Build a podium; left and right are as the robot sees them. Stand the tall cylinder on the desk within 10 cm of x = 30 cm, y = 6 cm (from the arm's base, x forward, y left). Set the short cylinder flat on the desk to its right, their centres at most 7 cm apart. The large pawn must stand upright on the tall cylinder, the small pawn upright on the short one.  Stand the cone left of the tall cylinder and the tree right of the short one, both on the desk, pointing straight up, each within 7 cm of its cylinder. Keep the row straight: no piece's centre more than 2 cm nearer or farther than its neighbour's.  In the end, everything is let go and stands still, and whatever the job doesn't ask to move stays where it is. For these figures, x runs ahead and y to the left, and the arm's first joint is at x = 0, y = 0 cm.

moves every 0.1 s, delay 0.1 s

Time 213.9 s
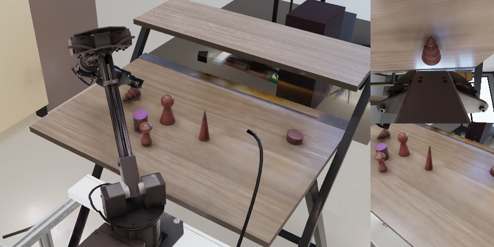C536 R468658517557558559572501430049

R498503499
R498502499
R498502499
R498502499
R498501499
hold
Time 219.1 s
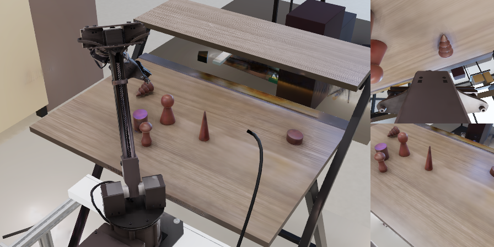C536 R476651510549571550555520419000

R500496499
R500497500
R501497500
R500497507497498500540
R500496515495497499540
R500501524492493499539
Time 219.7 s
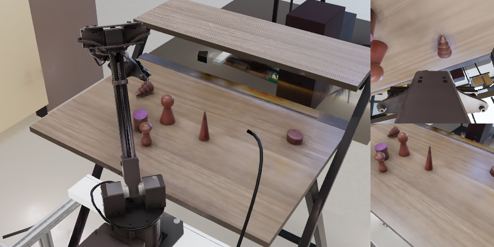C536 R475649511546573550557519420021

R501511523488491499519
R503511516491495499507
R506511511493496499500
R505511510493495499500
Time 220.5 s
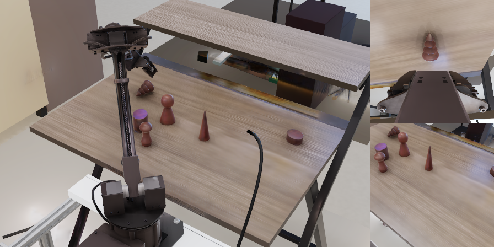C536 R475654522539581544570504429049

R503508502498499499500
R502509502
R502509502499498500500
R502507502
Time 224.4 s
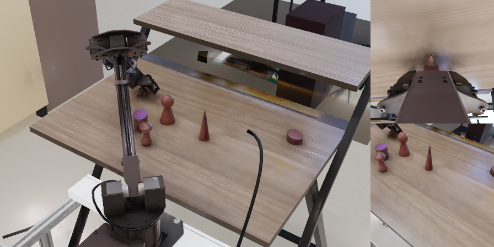C536 R476668523540582541570502428049

R500502499
hold
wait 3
R500501500499501500460
R500501500499501500460
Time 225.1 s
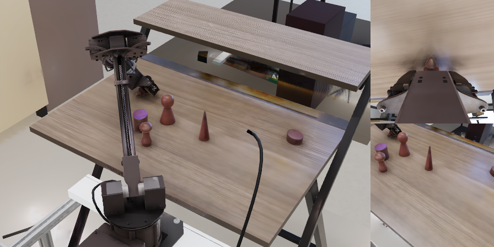C536 R476669523540582541570501429043

R500500500500500500464
R500501500500500500467
R501500500500501500467
R500500500500500500467
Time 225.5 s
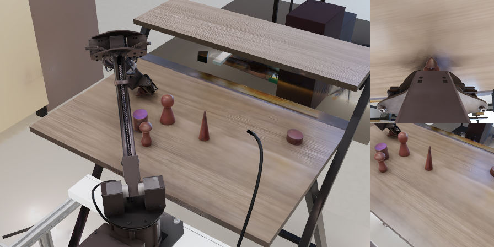C536 R476669523540582541570501429033

R503486500500501501490
R506470501501503502490
R514467492502505507490
R521466484504507512490
R530473481504510514490
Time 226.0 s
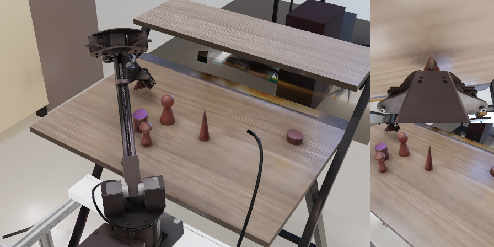C536 R476662521536585539567506426033

R534482482504511514490
R533487483504511514490
R531487484505511515490
R532489484505512515490
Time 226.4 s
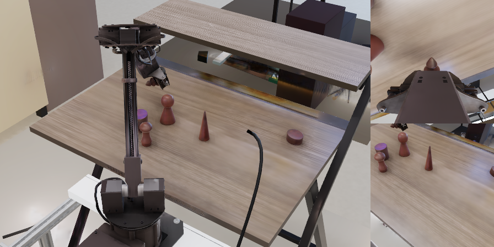C536 R485657513522590538552522418033

R533489484505512514490
R533491484504511514490
R534491484504511514490
R533491484504512514490
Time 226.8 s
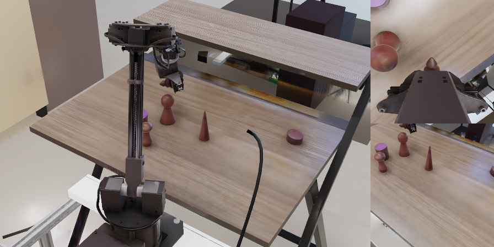C536 R495656507507592539534534412033

R533492482503513515490
R532492481504512515490
R532493481504512514490
R532493480503512514490
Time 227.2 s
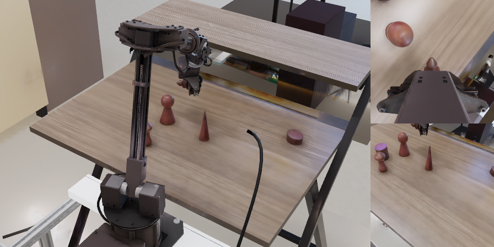C536 R505654502494590544511544411033

R530494479503511515490
R530494478504512515490
R529494477503512514490
R527497476503512515490
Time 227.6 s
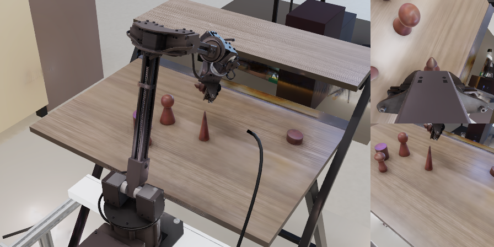C536 R514653494481585549488547413033

R526500475503512515490
R525501473502512515490
R523499473503511515490
R522498473503511515490
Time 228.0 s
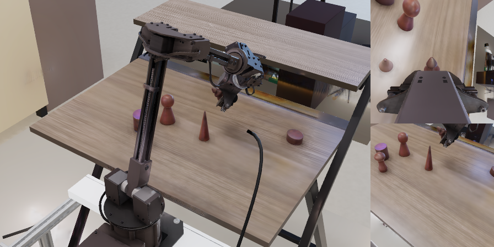C536 R522653486470578556465545418033

R521499472503512515490
R521499471503512514490
R520500470503512515490
R519500470503513515490
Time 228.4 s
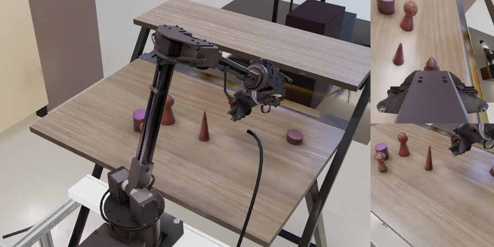C536 R529652476463568563444538426033

R518500470503513516490
R518500470503512516490
R518501470503513516490
R520502471503513515490
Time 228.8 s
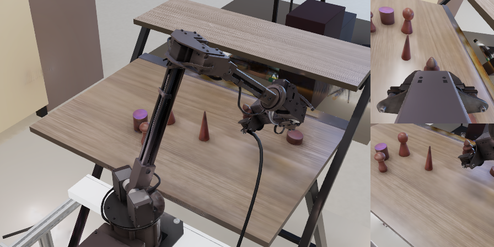C536 R535653465459557571428527436033

R522501472504513514490
R522505472503513515490
R521508472503512516490
R518514478503510511490
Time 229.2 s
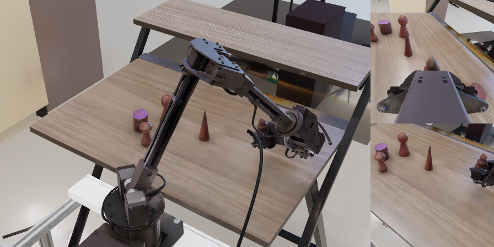C536 R541655455458545579415511449033

R514516484503508507490
R510515489502505505490
R508509492502503503490
R506507494
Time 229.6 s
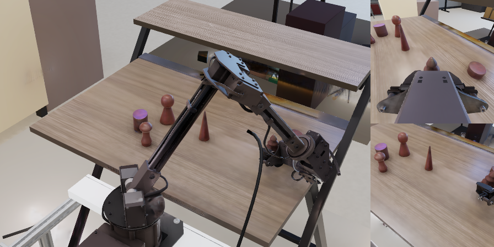C536 R545662450460539583410501457033

R505507496501502499490
R505507497500503499490
R505506497
R504505497
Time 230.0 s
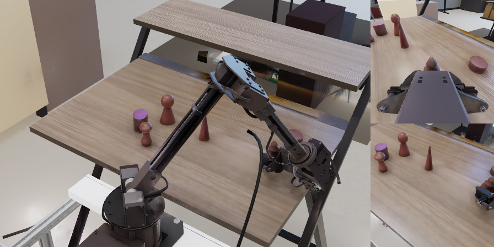C536 R545664450460537584410499457033

R504505497501502498490
R505506497501502498490
R504505498
R504502498
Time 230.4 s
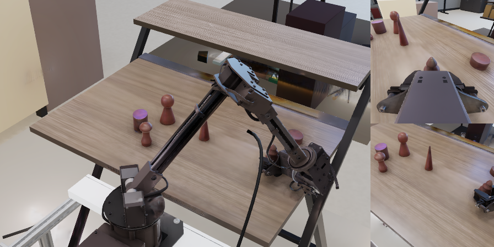C536 R545667450460536584409499458033

R505500497
R504500497
R504500497
R504500497
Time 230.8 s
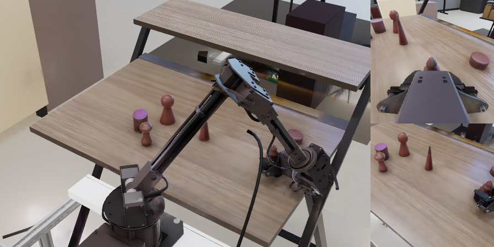C536 R545667450461536584409500458033

R502500498
hold
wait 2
R501500499500500499517
R501500499500500500517
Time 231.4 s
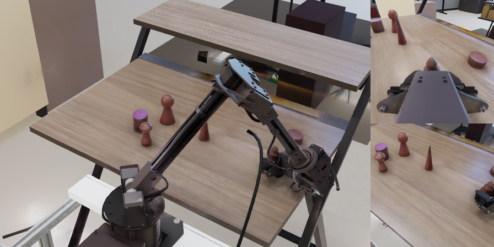C536 R546667450462537585409501459034

R501500500500500500515
hold
R498500502
hold
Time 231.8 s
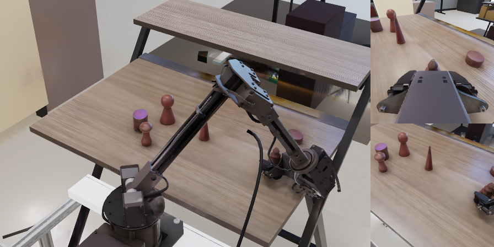C536 R546667449463537586408501460049

R498500501
R497489499498499500500
R496478496496498501500
R495473503490498497500
R496473512485499492500
R492478519484499490500
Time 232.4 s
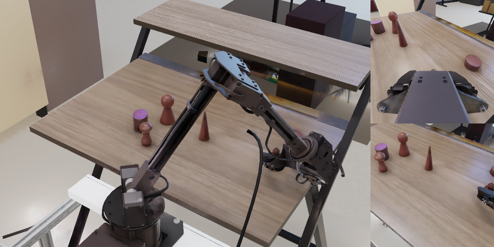C536 R547661449464546581408499460049

R488483525484497491500
R488486527484498491500
R490487529485498490500
R492488529485498490500
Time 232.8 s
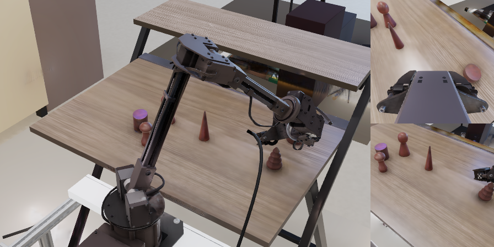C536 R544656457470568567408499460049

R493490530485497490500
R500495527485497492500
R506499524484497494500
R516500516484498493500
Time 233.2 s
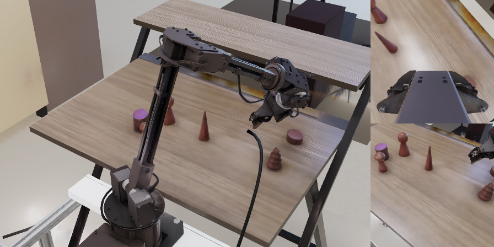C536 R544653467479585549409501458049

R521503509483499493500
R523503505483499494500
R523504503484499493500
R522508503484499493500
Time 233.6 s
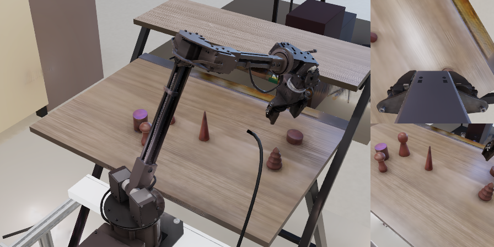C536 R554653469489596527409502458049

R520509503484499494500
R511507504490500497500
R504512505493500498500
R503513504493500497500
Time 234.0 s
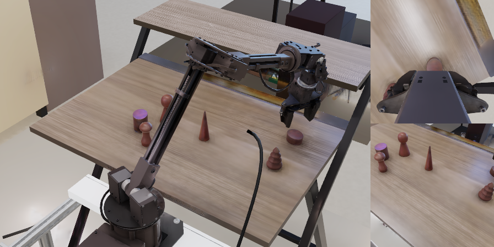C536 R562656469497599511410501457049

R502514505493500497500
R500512505495500498500
R499509503497500499500
R497508501
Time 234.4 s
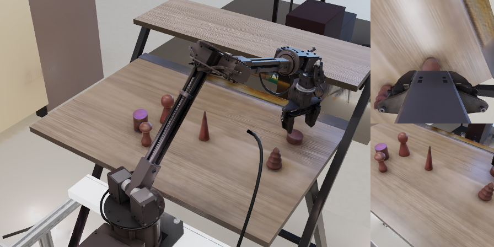C536 R563661470500600502410501457049

R497507501
R496507501498500500500
R496509500
R496508500
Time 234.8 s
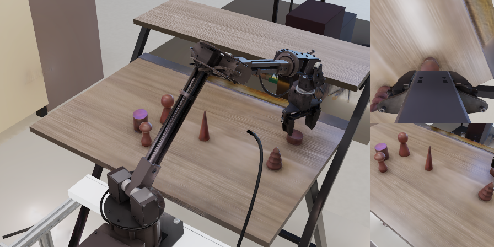C536 R563663470501600502410501457049

R497505501
R497502501
R497501501
R497502501
R498501501
R498501502
R498500501
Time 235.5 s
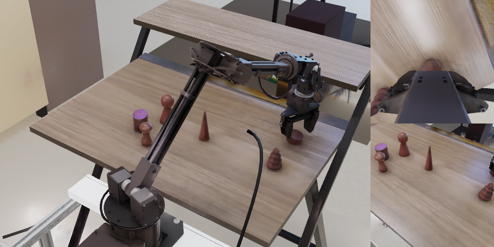C536 R563665470500600501410501457049

hold
hold
hold
hold
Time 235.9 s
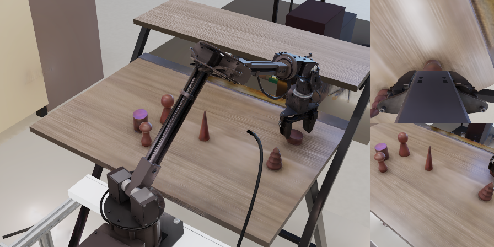C536 R562665470500600500410500457049

R499504502
R499507502501500501500
R499509501
R499509501
R500506501
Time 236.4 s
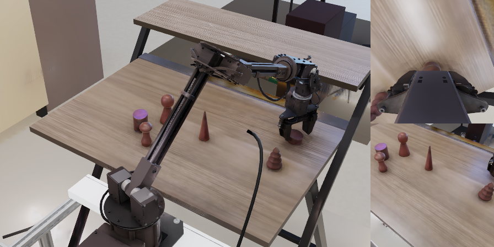C536 R562667471501600501410501457049

R500506501
R499507500
R499505500
R499503500
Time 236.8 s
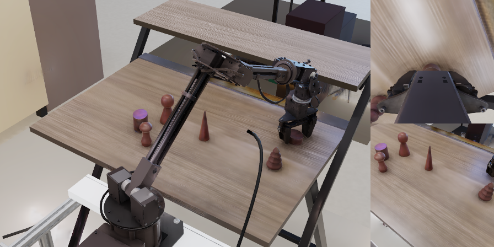C536 R563669471500600501410501457049

hold
hold
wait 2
R500501500501500501460
R500500500501500501460
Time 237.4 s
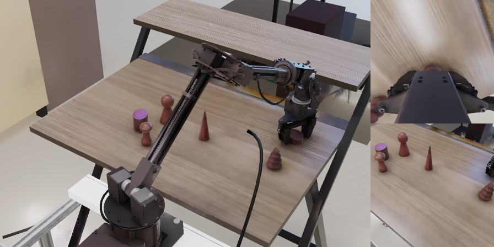C536 R562670471500600501410500457042

R500500500500500500464
R501500500500500500467
R501500499500500500467
R501500499500500500467
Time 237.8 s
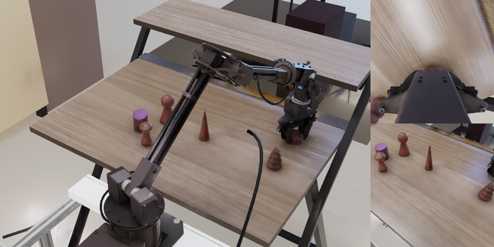C536 R562670471500600501410500457033

R496489497
R492478495
R480481488
R472483484501500498490
R475489487501499497490
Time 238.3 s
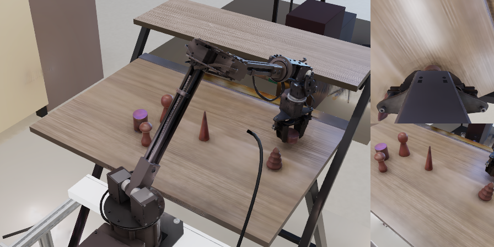C536 R557666467499600500410499457033

R474492488
R471494485
R470495484
R475496488
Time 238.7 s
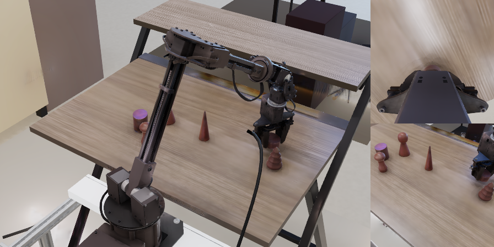C536 R546665461500600501410500457033

R480498491
R484499493
R490498496500500499490
R493501498
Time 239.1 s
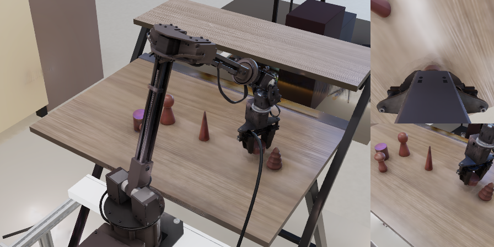C536 R538666457500600500410500457033

R495504498
R495504497
R497503498
R498504500499500500490
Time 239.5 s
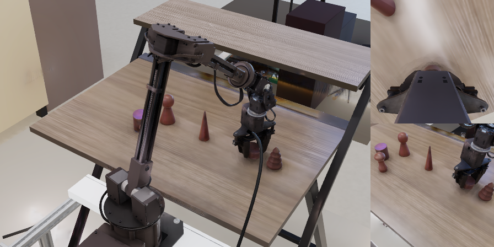C536 R536668456500600500410500457033

R499504500
R499506500
R499504500
R499503500
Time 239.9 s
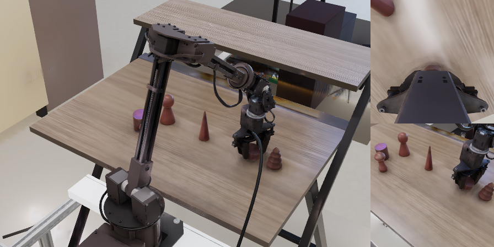C536 R536669456500600501410501457033

hold
hold
hold
hold
R499499501500500500518
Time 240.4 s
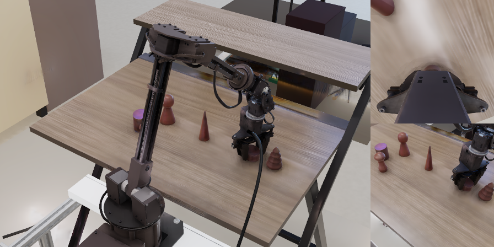C536 R536670456500600500410500457033

R500499500500501500518
R500499500500500500515
hold
hold
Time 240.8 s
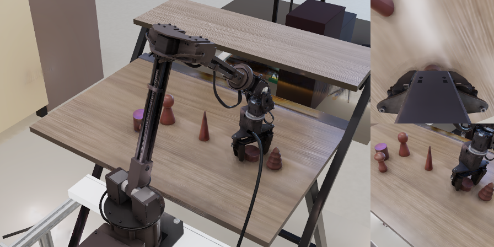C536 R536670456500600500410500457049

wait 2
R498487501
R497475502500500499500
R484475500
R473479499
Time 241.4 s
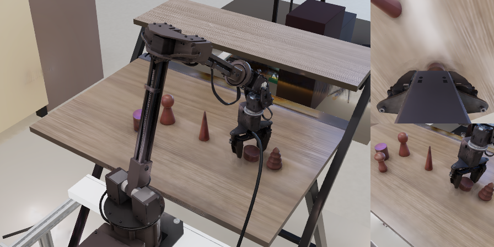C536 R534665456500600499410500457049

R469485497
R468489498
R465490499
R464490501
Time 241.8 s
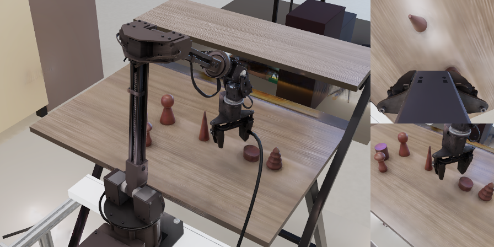C536 R523660456501600501409501458049

R464491503
R464491506500500501500
R464492507
R465491511
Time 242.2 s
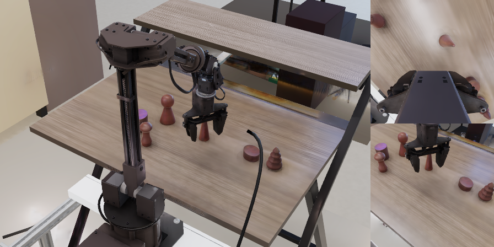C536 R509657458500600500409500458049

R466489514501499501500
R467489516
R466491514
R466492513
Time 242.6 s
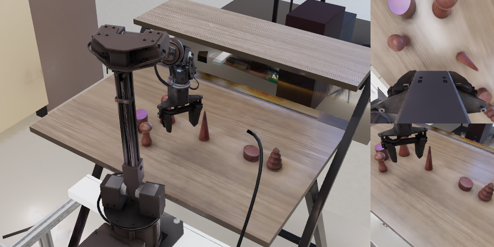C536 R496654463499600499409499458049

R469494510500499499500
R481495506
R484497504
R484499503
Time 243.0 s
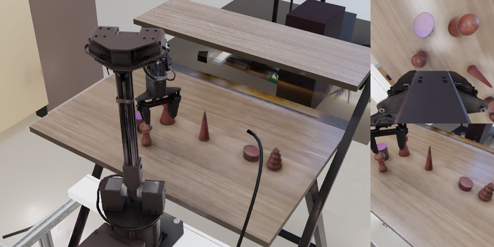C536 R485652466500600500409500458049

R484499503
R487499503
R491500502
R495503501
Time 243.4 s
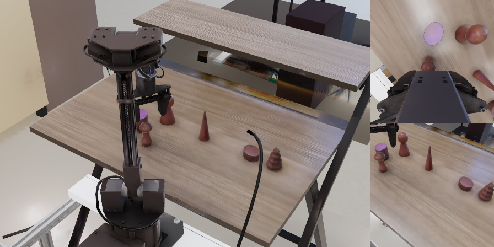C536 R480652468500600501409500458049

R497506500
R498507500
R498508500
R498507501
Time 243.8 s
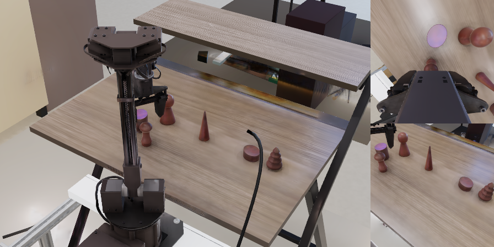C536 R478653468500600501409500457049

R499505499
R499503499
hold
hold
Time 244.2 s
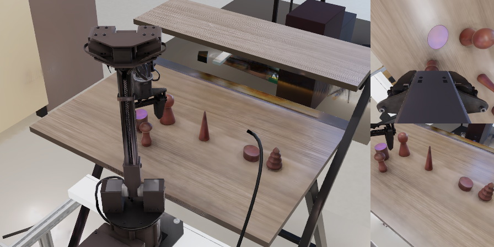C536 R478654468500600500409500458049

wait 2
R501506500
R501511500
R500512499
R500510499
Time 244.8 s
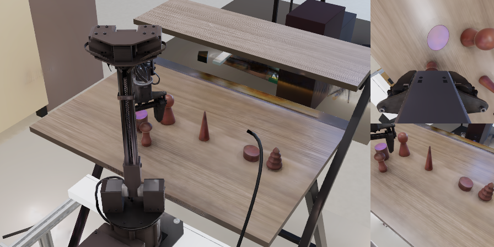C536 R478657468500600501409500458049

R500508499
R500508499
R500506500
R500506500
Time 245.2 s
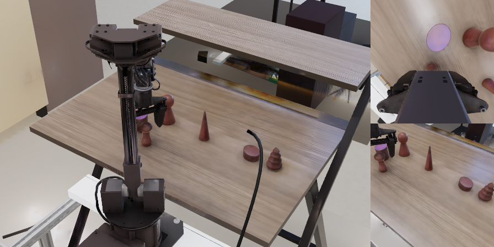C536 R478660468500600501409500458049

R500506500
R500505499
hold
hold
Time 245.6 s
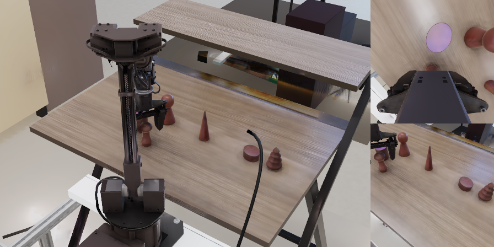C536 R478662468500600500409500458049

hold
R500500500500500501460
R500500500500500501460
R500500500500500500464
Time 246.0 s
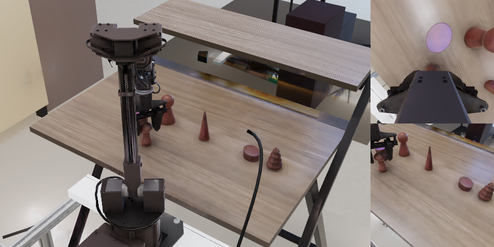C536 R478662468500600500409500458031

R500500500500500500473
R500500500500500501473
R500500500500500500473
R507488500501501500490
R514477500
